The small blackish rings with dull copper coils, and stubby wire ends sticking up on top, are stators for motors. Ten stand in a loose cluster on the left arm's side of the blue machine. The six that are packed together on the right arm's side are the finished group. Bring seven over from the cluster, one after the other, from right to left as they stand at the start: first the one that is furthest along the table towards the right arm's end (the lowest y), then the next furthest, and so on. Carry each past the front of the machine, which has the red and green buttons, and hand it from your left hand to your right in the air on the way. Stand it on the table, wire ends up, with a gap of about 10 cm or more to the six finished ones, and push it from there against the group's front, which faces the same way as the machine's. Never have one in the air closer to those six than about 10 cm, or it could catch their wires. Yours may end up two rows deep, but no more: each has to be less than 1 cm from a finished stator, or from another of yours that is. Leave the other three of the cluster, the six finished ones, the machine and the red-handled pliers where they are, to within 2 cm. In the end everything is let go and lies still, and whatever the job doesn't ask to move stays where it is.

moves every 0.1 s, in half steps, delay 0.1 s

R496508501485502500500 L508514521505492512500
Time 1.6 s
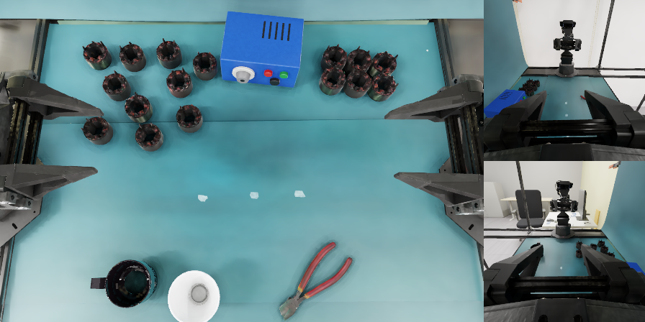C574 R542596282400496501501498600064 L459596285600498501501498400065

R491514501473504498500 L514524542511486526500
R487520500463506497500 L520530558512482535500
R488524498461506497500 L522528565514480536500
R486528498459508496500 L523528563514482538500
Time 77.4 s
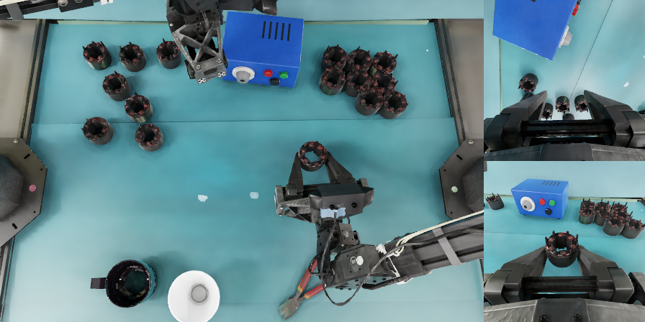C574 R531656298493526596600499508044 L481639336504600500533499405063

R536512507499516498490 L450516548
R539514508499518498490 L441516555
R531510507501514498490 L454514542
R531516509501514498490 L454520540
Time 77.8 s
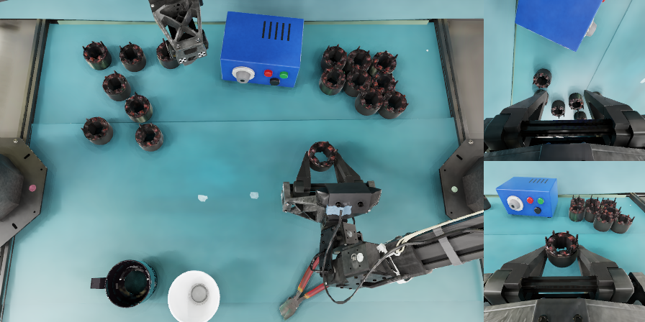C574 R536658298501528596600499499044 L472640346504600501533499406063

R534522512501516498490 L452528542
R536524513501518498490 L448530547
R532524512501514496490 L457528539
R528528513502514494490 L470536522
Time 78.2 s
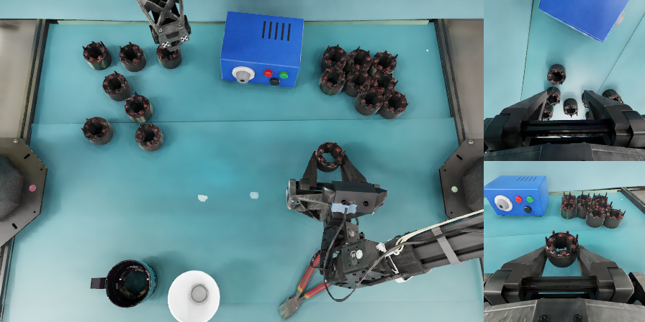C574 R539659298507529595600500493044 L466642353504600501533500405063

R524532509502516494490 L483546509
R522534511501516496490 L487552502
R516528509502514499490 L485552500494500505500
R512526508502512499490 L485550502494500505500
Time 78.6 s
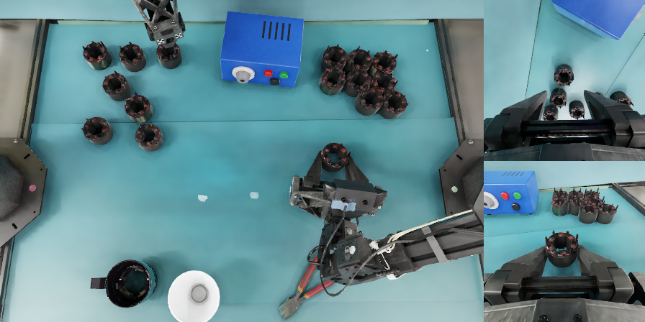C574 R543663299514530594599499485044 L464647356505600502532500405063

R511520505501508496490 L485542500494498505500
R509518505501508498490 L489538497494498505500
R506518506501508498490 L492538493494500505500
R505520506501510498490 L492542493494500505500
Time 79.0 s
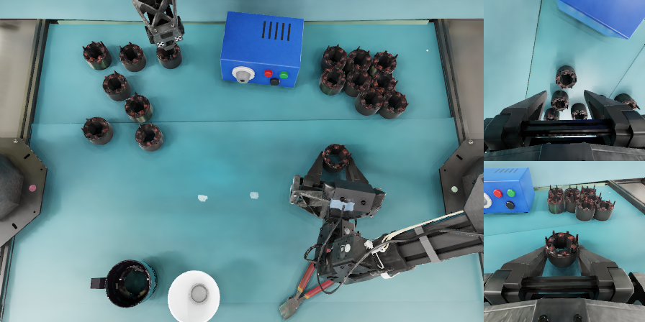C574 R543664299517530594598499483044 L464649357505600502532501405063

R506520506501510498490 L492542493494498505500
R506518506502508499490 L490538493494498505500
R506514506503506497490 L490532493494498505500
R506512506503506497490 L490526493494498505500
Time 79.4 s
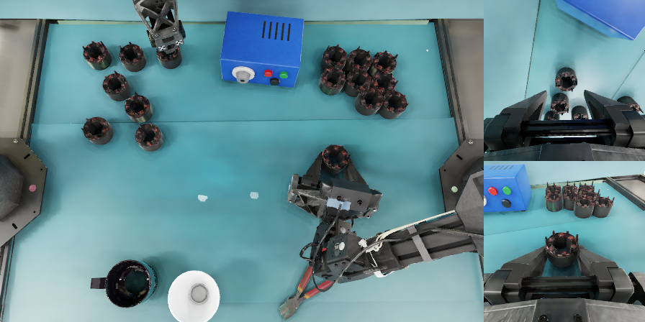C574 R543666299520530593598499479044 L464652357505600502532501405063

R506510506 L490526493494498506500
R506510506 L490524493494498506500
R505510506 L492522493494498505500
R503506503 L493516496
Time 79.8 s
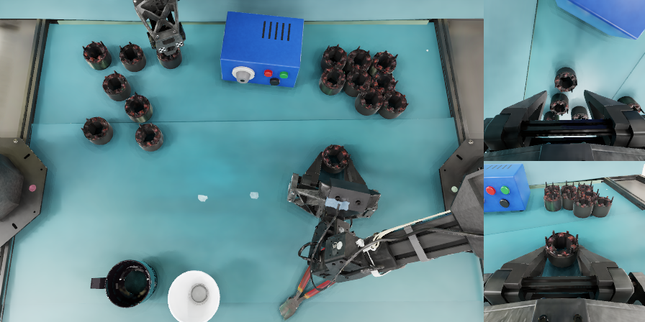C574 R544667299522529593598498478044 L463654357504600501532500405063

R501504502 L495510496
L497506497
hold
hold
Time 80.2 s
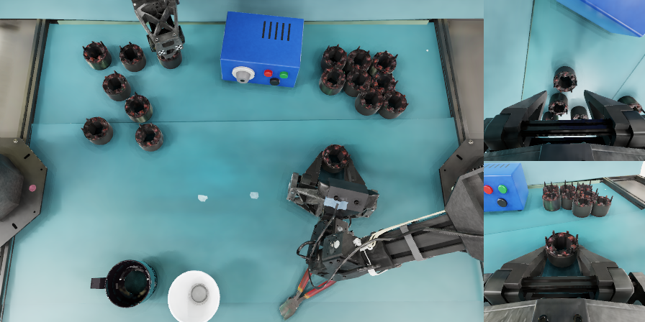C574 R544667300522529593597498477044 L463655356503600500532499405063

hold
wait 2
R500498500500500500518 L499518502
R500500500500500500518 L499536502
R500498500500500500513 L500546500
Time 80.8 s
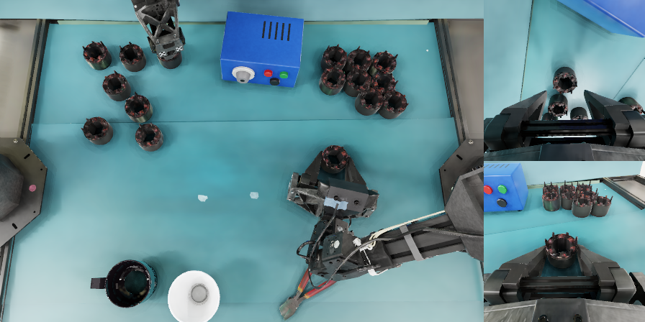C574 R544667300523529593597498477052 L463657356503600500533499406063

L500548500
R496498480493500502500 L499538502
R489496459486498504500 L500528500
R488494450482498505500 L501514498
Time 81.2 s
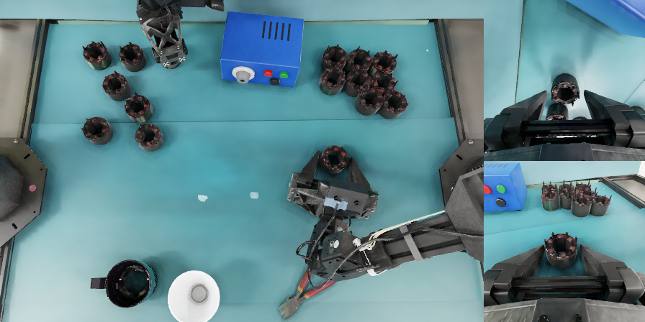C574 R544668298524531592597498476060 L463665356503600500533499406063

R485492447479496506500 L501506498
R488492465486498504468
R493494481493498502468
R495496490495498503481
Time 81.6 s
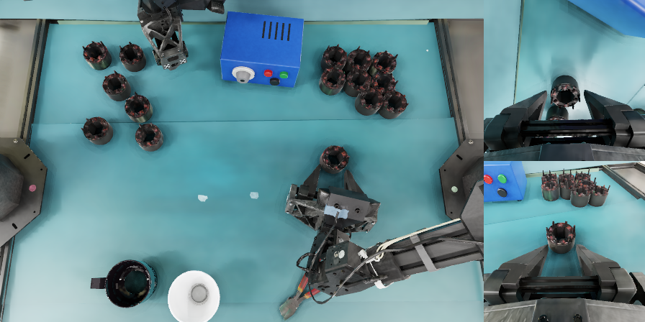C574 R543667292523538590597498476039 L463666356503600500533499406063

R496496493
R496496493
R496494493
R496496493
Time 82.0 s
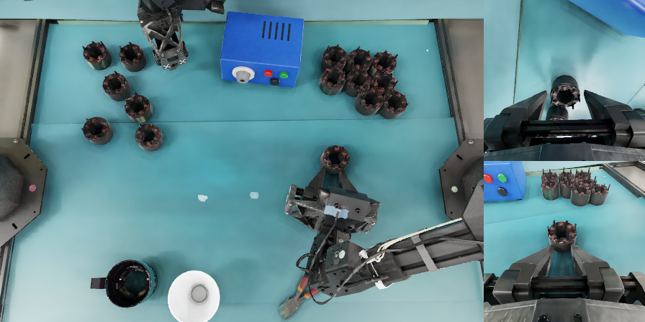C574 R542667292523539589597498476028 L462666356503600500533499406063

R504498501 L500500500500500500494
R509498511 L502500501500502500494
R515500519 L500500500500500500491
R518500524 L500498500500500500494
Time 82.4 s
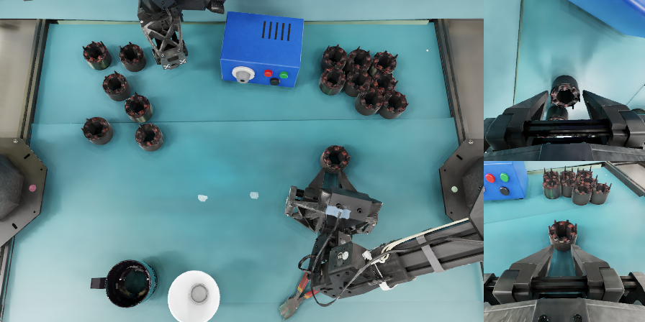C574 R543666292521541589598499478028 L462666356503600500533499406056

R517500539 L500498500500500500464
R519500556 L500500500500502500467
R523502574 L502498501500500500475
R525502583 L499500502500500500475
